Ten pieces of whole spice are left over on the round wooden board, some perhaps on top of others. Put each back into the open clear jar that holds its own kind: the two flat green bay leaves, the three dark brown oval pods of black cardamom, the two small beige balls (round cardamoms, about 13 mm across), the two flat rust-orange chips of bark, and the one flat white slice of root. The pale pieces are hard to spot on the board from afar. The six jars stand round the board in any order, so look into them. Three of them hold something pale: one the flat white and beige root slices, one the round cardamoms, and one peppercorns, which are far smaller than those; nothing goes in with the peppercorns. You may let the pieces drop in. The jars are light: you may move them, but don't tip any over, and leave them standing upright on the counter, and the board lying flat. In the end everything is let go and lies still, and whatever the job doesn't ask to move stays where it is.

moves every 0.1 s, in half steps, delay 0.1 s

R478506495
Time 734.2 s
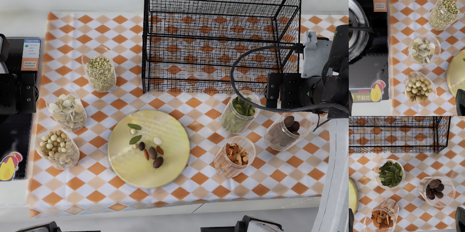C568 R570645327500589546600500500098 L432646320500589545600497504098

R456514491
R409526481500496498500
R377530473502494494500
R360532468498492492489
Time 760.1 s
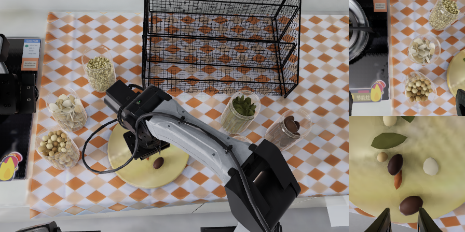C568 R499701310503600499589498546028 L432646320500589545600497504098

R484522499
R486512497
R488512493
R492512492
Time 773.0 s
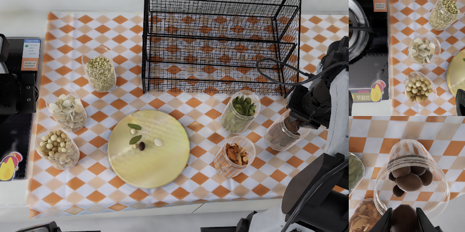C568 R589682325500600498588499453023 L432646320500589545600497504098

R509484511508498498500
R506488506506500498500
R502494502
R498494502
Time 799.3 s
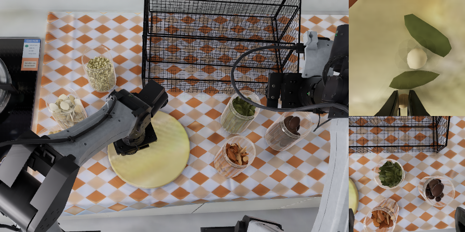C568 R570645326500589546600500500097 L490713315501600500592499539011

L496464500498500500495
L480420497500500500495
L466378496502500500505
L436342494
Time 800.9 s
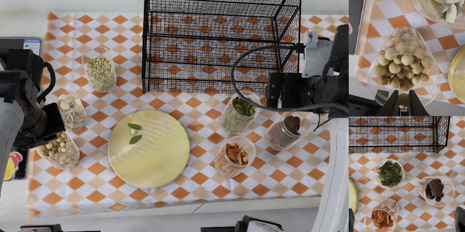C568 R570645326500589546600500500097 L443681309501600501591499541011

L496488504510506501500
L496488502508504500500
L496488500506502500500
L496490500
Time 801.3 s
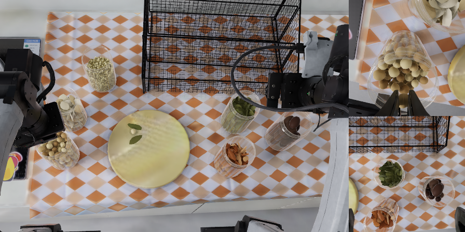C568 R570645326500589546600500500097 L443681309501600503592498539011

L496494500
L498496500
hold
hold
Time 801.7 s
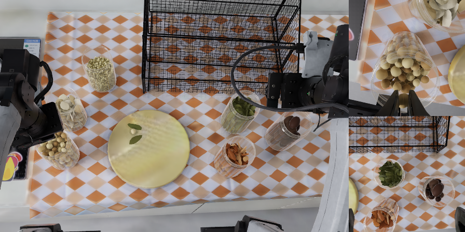C568 R570645326500589546600500500097 L442680309501600504592498538011

hold
hold
L500498500500500500518
L500498500500500500518
L500496500500500500512
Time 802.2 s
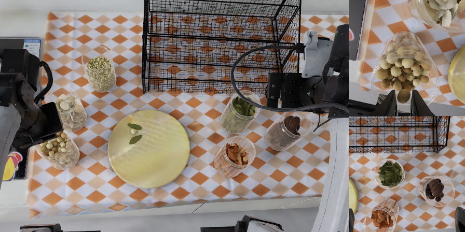C568 R570645326500589546600500500097 L442680309501600504592498538027

L500492500
L520488507
L537484514
L575488526500508498500
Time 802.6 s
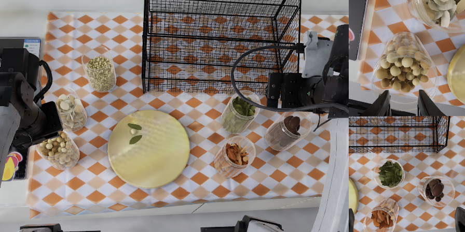C568 R570645326500589546600500500097 L444678310501600506593497538028

L606496536496512500500
L624516541492518496500
L630530545492520494500
L626550545493522490500
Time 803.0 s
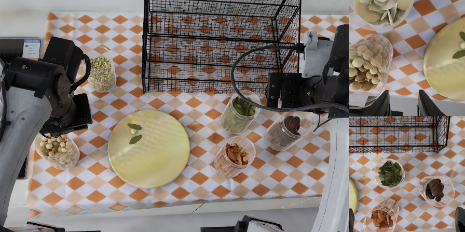C568 R570645326500589546600500500097 L462678316503600504597496524028

L627562549495524488500
L619580549499524486500
L610592546501522486500
L582594537503514488500
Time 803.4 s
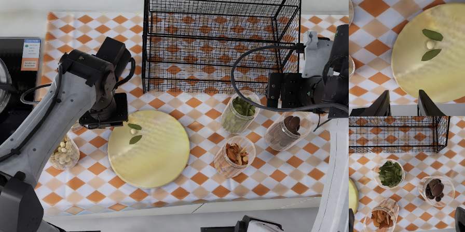C568 R570645326500589546600500500097 L480689322507600500599493509028

L561598528500510492500
L535584516498504494500
L523568511
L516544505
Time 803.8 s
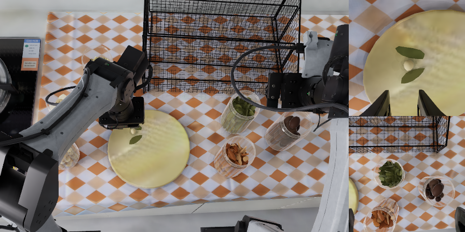C568 R570645326500589546600500500097 L486700325511599500599489506028

L512530503
L510526499
L508526494
L506526492
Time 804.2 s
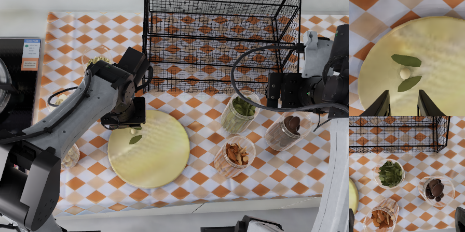C568 R570645326500589546600500500097 L487700326512599502599488505028

L505526490494502502500
L505522490
L502514494
L502504498
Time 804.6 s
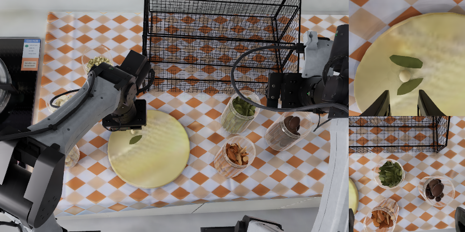C568 R570645326500589546600500500097 L487704325511599499599489505028

hold
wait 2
L502510500
L504522500
L504534500
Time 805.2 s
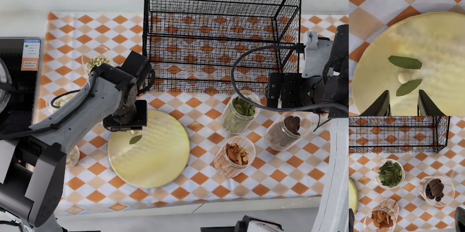C568 R570645326500589546600500500097 L487705325511599499599489504028

L504540500
L504532502
L504522506
L504514508
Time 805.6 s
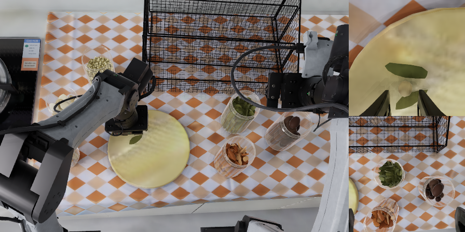C568 R570645326500589546600500500097 L488710324511599498599489504028

L504512508
L502512506
L500514504
L500512502
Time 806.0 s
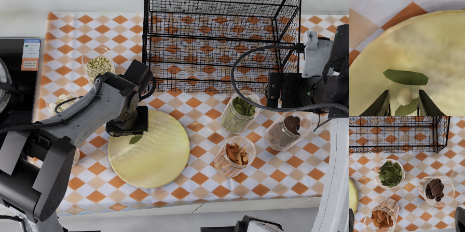C568 R570645326500589546600500500097 L488712325511599499599489504028

L500510502
L500510502500498500495
L500510502500498500495
L500510502500498500490
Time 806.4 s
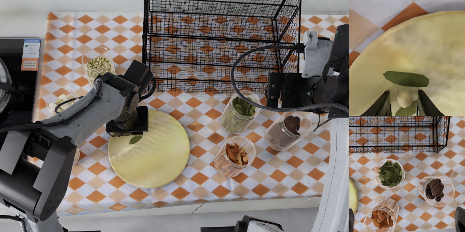C568 R570645326500589546600500500097 L488712325511599499599489505024

L500508502500498500490
L502506502500500500490
L502504500500500498492
L500484500500500498493
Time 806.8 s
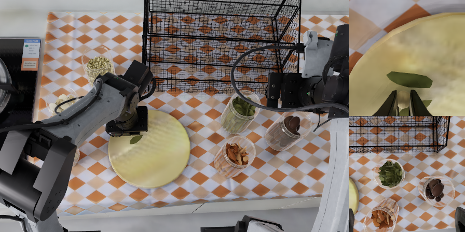C568 R570645326500589546600500500097 L488712325511599500599489505013

L496464498500500500494
L480420493500500502495
L465376490502500504495
L437334482508500506505
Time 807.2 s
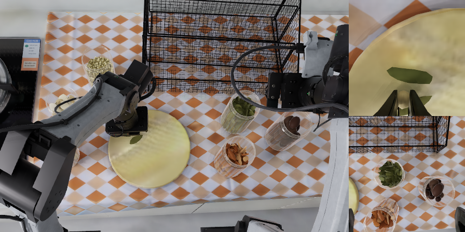C568 R570645326500589546600500500097 L487708324510599498599490505012

L409316473509500511500
L376328455507502516500
L357350442503502522500
L340386429499504522500
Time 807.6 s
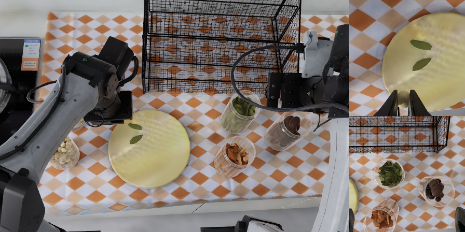C568 R570645326500589546600500500097 L474683323509599505599491507012

L330410422497506520500
L344460427497510514500
L364502432497514512500
L409532447495516510500
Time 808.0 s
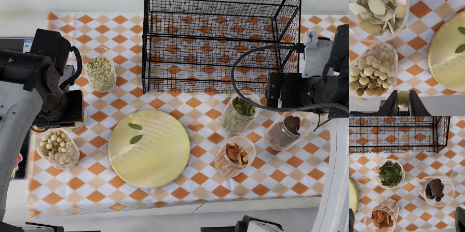C568 R570645326500589546600500500097 L449676314504600505599496512012

L444534469500516508500
L472512492506514506500
L484494501510510505500
L486480503512506505500
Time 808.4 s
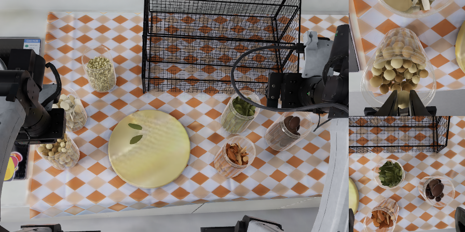C568 R570645326500589546600500500097 L444682310503600500600497506012

L486480501510504505500
L488480497508504504500
L488482495506502504500
L490484495506502504500
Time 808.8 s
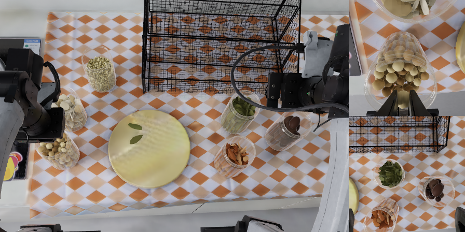C568 R570645326500589546600500500097 L443681310503600503600497505012

L492488498
L496494498
L498496498
hold
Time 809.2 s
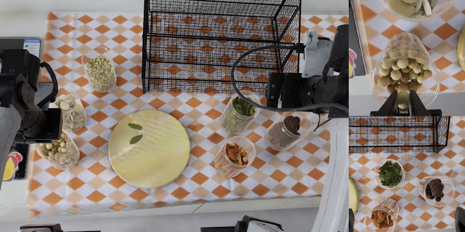C568 R570645326500589546600500500097 L442680310501600505600499504012

hold
hold
hold
hold
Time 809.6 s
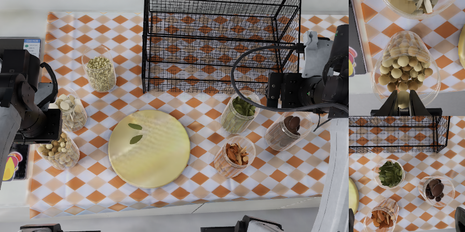C568 R570645326500589546600500500097 L442680309501600504600499504012

hold
hold
hold
R478506499 L500500500500500500514
R456512497 L500500500500500500513
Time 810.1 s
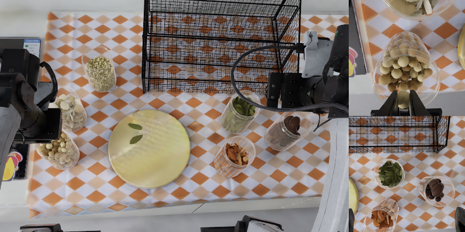C568 R570645327500589546600500500097 L442680310501600505600499504016

R412524495500506504500 L500498500500500500509
R384528491502518506500 L500496502
R366530490499532510493 L496472508506500500500
R368530494497546512493 L489450511510500499500
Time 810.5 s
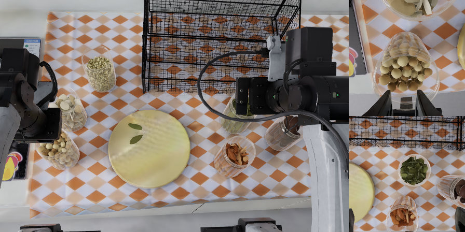C568 R548650325495590542600503506095 L442679310501600505600499504025

R374538499487560513478 L476404527532500500530
R376550503477568513482 L466370534550500499530
R376556503469574512470 L464360536558502499540
R376556497467576512479 L468362536556506499537
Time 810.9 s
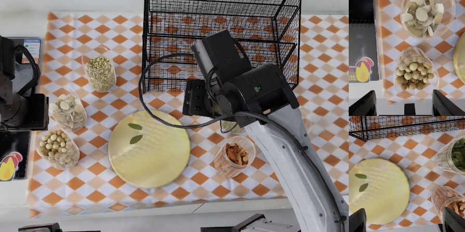C568 R523658324496595532599509485065 L436660315498596528600500508066

R384566489465574508471 L482402533538508498532
R387580483462572506482 L490436529522510495514
R397600480462566504490 L501476520508510494500
R405614481462562502500 L505498514502508494500
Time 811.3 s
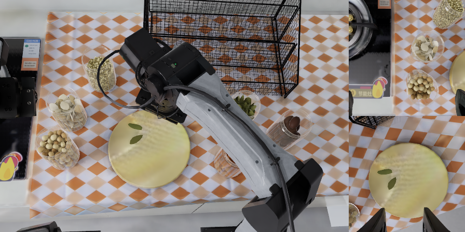C568 R502671324499599514589507455037 L432645319498589545600499507097

R425626482468552500500 L509506511500506496500
R437630488474546501500 L507506510500506496500
R458620492486532501500 L507506510
R474614493492522500500 L507504510
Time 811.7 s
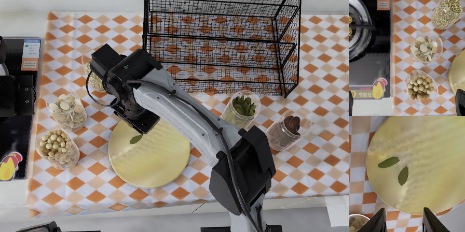C568 R491691322501600498577498436036 L432645319499590544600498505097

R486586495498512500500 L505504510
R490564499500506500500 L504502508
R494538500 L502502508
R500524496 L500500506
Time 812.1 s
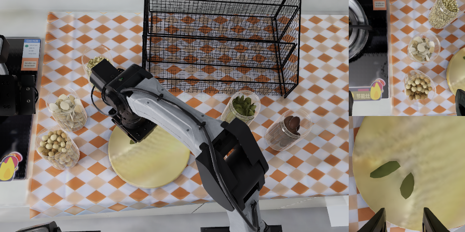C568 R489702322498600498574500433036 L433646319501590544600497504097

R504518492498502494500 L500500506
R509518488496502492500
R513518487497502490500
R513516487497500490500
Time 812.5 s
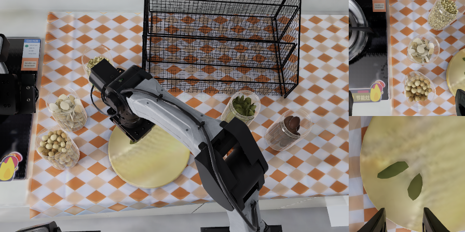C568 R488702322497600499573502432036 L433646320501589545600497504097

R513516489497500490500
R512510495498500492500
R512504497498500494500
R510500499
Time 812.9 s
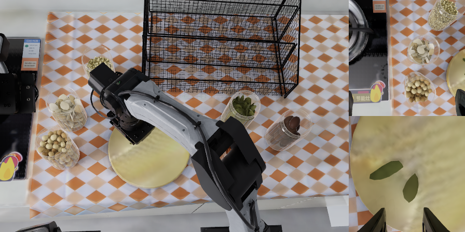C568 R488704321499600497574499432036 L433646320501589545600497504097

R508498498
R506498500
hold
hold
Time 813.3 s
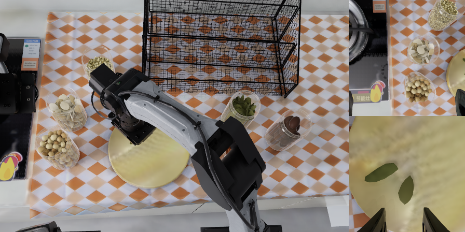C568 R489704321501600497573497432036 L433646320501589545600497504097

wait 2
R500512502
R502524502
R500536502
R498544506
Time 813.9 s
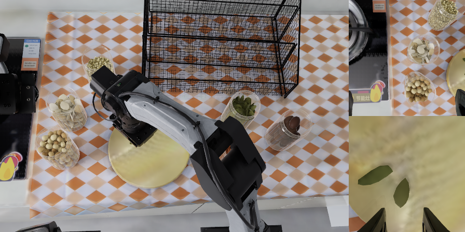C568 R491707319503600495573495432036 L433646320501589545600497504097

R491536510
R489530511504500504500
R485518513506500504500
R487514511506500504500
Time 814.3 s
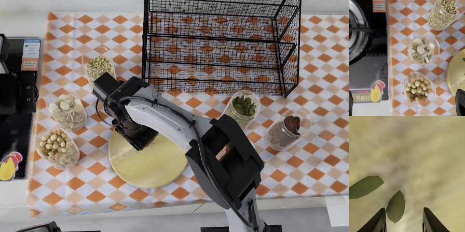C568 R491711319503600495573495432036 L433646320501589545600497504097

R491516510
R494518508
R494520508
R491522510
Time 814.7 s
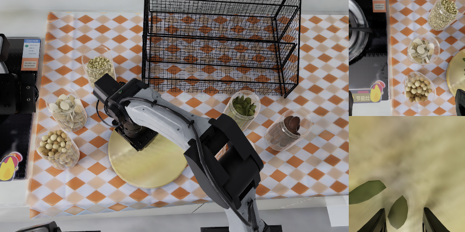C568 R491712319502600496573496432036 L433646320501589545600497504097

R491522510502500502495
R494520508502500502495
R494520508502500502490
R496520506502500502490
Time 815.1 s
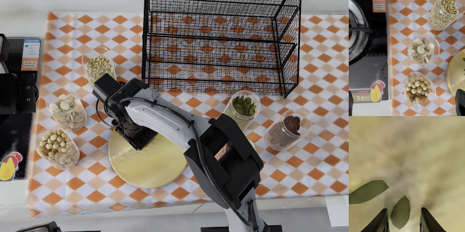C568 R490713320501600497573497432028 L433646320501589545600497504097

R498516504500500500490
R500514500498500500490
R504492498498500498490
R508472498498500498492
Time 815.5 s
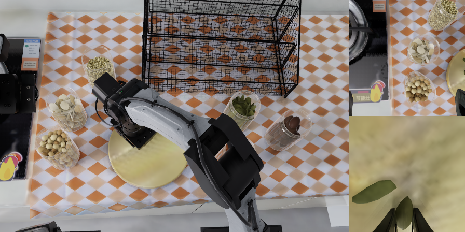C568 R489713321500600499574499432015 L433646320501589545600497504097

R530430504498500498493
R547386511500500498495
R579352525504500502495
R604328532510498507505
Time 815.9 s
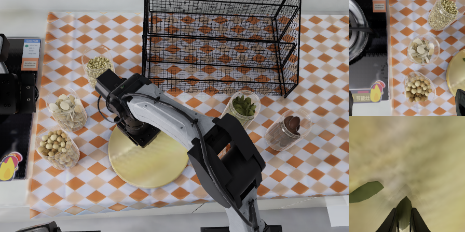C568 R495705322503600495573494431014 L433646320501589545600497504097

R632336532510496505500
R647356526508494502500
R655386525506490500500
R661406525506488498500
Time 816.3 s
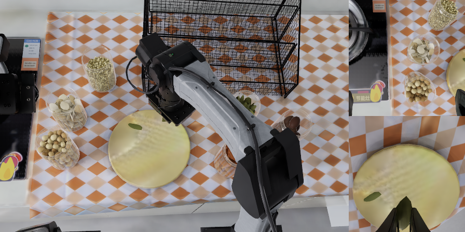C568 R517684329501600499570499428014 L433646320501589545600497504097

R663428527506486500500
R664442531508484500500
R647470530508484502500
R627490529510482503500
